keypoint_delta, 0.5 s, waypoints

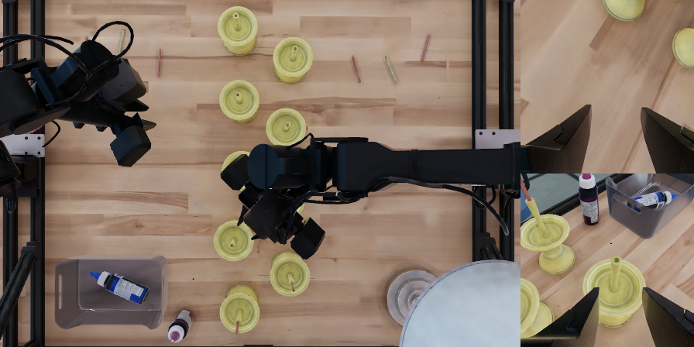R -19 709 -88, -55 61 -57, -71 1 70, 28. L -204 746 102, 49 87 -2, 47 -29 -83, 33. Camera 852, 0 100 0, 100 0 0

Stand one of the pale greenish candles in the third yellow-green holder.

R500500500503500497497500503 L478520559450534519400522484
